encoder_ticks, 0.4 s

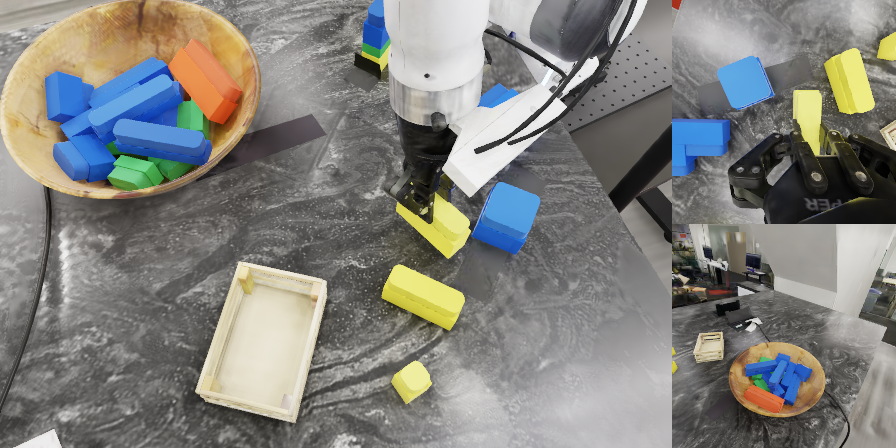R joints 18 -14 11 -147 20 136 89, 371 252 83, -5 22 -97, 97 25 1, 27. Camera 631 489 685, -21 -40 -89, -89 46 0
2253,1887,2176,377,2280,3591,3064,27

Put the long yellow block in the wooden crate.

2207,1948,2178,565,2219,3493,3285,0
